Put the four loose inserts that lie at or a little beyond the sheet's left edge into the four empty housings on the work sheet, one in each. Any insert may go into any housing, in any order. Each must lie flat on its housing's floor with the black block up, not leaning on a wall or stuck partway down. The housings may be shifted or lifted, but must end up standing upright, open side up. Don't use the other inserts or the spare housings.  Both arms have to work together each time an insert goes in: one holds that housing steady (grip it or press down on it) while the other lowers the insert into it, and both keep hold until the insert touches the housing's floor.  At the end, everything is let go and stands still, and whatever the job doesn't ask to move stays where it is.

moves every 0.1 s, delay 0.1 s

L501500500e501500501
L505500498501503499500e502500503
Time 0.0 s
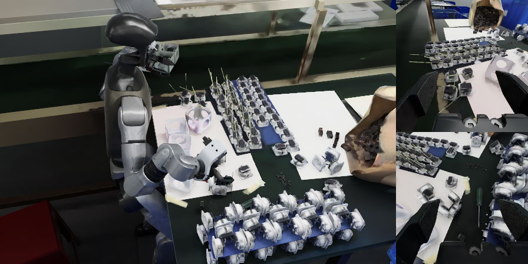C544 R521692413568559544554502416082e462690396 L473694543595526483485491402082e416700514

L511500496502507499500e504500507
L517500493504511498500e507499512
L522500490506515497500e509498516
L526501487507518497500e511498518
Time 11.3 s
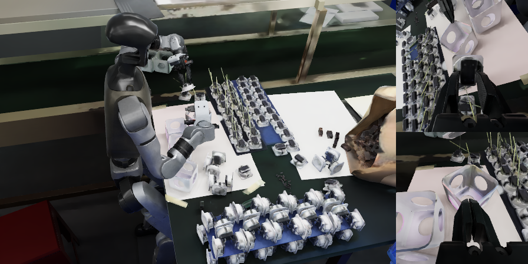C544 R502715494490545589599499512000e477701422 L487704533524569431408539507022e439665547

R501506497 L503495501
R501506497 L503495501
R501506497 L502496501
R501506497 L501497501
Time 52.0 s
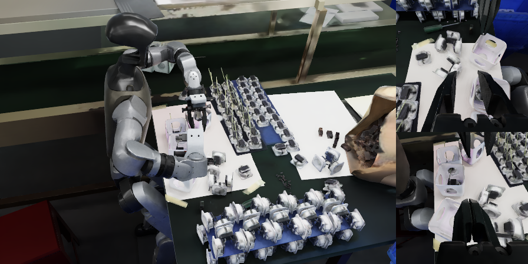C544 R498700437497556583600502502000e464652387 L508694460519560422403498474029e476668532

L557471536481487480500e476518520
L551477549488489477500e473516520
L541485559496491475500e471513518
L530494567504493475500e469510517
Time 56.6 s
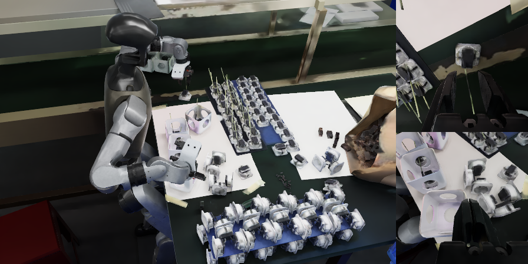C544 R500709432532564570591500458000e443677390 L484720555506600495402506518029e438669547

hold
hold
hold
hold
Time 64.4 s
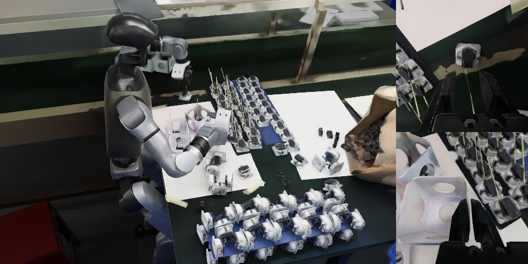C544 R523721480518565574597501476012e490687412 L484719555506600495402507518035e439669547

R503484503 L499505498497501502500
R502475503 L499507498496501503500
R501468503 L498509498496501504500e508500500
R500470500503495499500 L498510498495501504500e510500500
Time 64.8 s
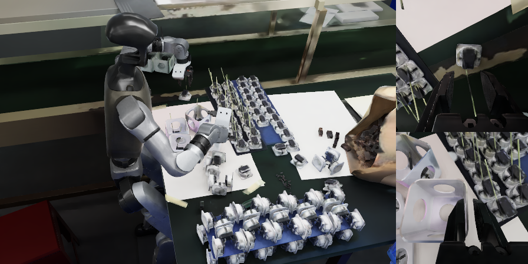C544 R524716480518565574597500476011e491685412 L485721555504600491402506519036e441670547

R498475497505492499500 L496512498494500505500
R496484493507486499500 L496513497494500505500
R496488491509483499500 L496513497494501505500
R497495488509481499500 L497511498496501505500
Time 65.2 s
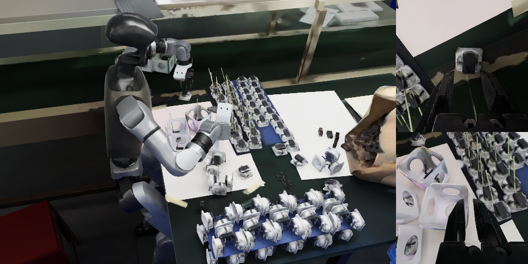C544 R523711477507561579599502489011e492682409 L485724554500599485402503519036e445672546

R496497487509480499500 L497511498497501505500
R496497487510479498500 L497509499499500504500e508499499
R497497485509480498500 L497509499499500504500e507497500
R497501488508482498500 L497508499499500503500
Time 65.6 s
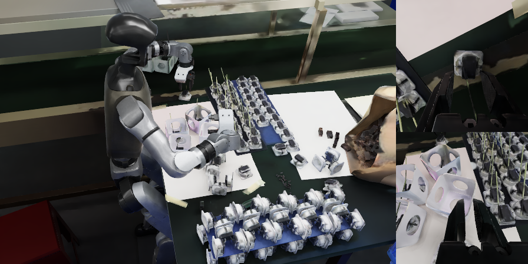C544 R521711472487552584599503513011e491682409 L485726554496598483402500520036e447673546

R497504492507485498500 L497509498
R499502496505490498500 L498506498
R500503498503495498500 L499504498500501501500
R501503501502498498500 L499504499
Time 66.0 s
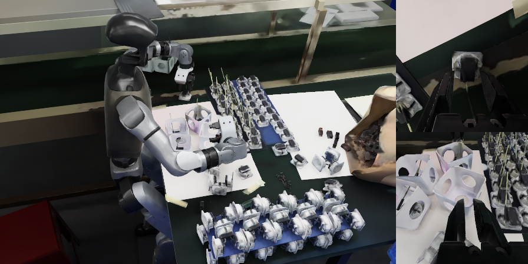C544 R520714470476547585596502526011e492684412 L484728554495598482402498519036e449673546

R501503502 L499504499
R501503502501498499500 L500503498501501501500
R501503501 L500503499
R501505501 L499503499e503495501
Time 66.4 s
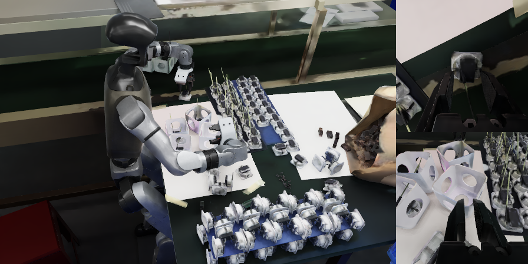C544 R520715470475546585596500528011e492685413 L484729554494598483402498520036e449673546

R500506500 L499503499e503495501
R500507500 L498503499
R500508499e502497500 L499503498
R500508499e502496499
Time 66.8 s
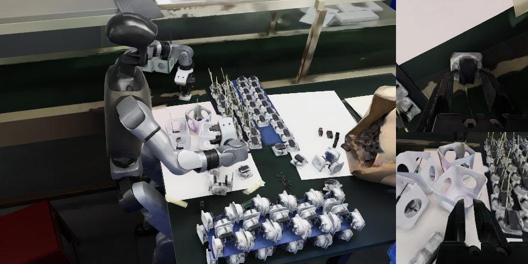C544 R520715471474545586595498530011e492685413 L484729554493598483402497520036e449672546

R500507499498502502500
R500507499498502502500
R500507498498502502500
R500507498498502502500
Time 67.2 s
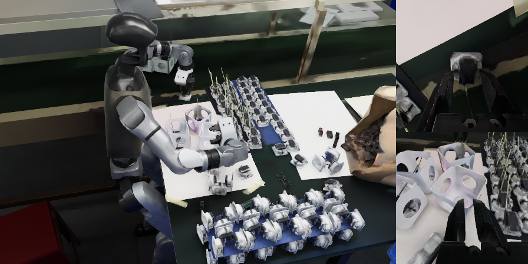C544 R520715471474545586595497530011e493684413 L484729554494598483402497520036e449672546

R500506498498502502500
R500506498498502502500
R500507498497502502500
R500507498497502502500 L500501499500500501473
R500507498497502502500 L500501499500500501473
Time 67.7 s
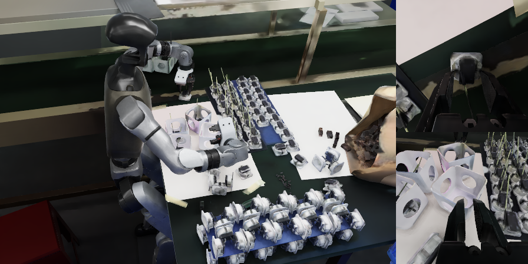C544 R520715471474545586595497530011e493684413 L484729554494598483402497520026e449672546

R500507498498502502500 L499500499500500501484
R500507498498502502500 L499500499500500501489
R500507498498502502500 L498495500498500499489
R499507498498501502500 L498490500497500497489
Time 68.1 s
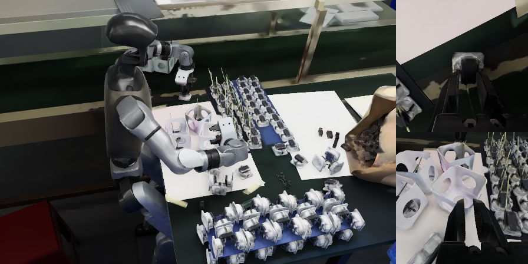C544 R520715471475545586595497530011e493684413 L484729554494598483402497520022e448671546

R499507498498501502500 L499479500494500492490
R499507498497502502500 L503470501493500488490
R499507498497502503500 L514471492493501487490
R500507498497502503500 L524475484494501489490
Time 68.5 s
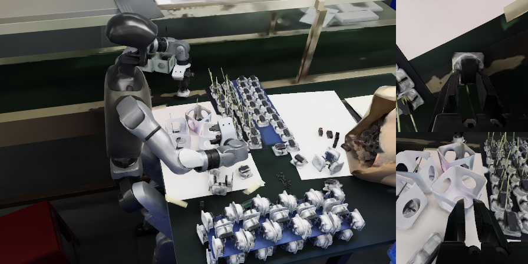C544 R520715471475545586595497530011e493684413 L484722554503597476402507519022e446669547

R500507498498501502500 L531484478496501492490
R499507498498501502500 L534489477498499495490
R499507498498501502500 L529495479499499497490
R499507498497502502500 L528496480
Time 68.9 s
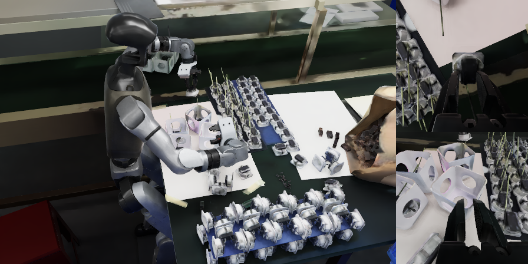C544 R520715471474544586595497530011e493684413 L495719546510595472403516519021e449668546

R499507498497502502500 L528497480500500499490e520501496
R500507498497502502500 L527497481e520500495
R500507498497501502500 L525498481
R500507497498501502500 L527499479499499500490
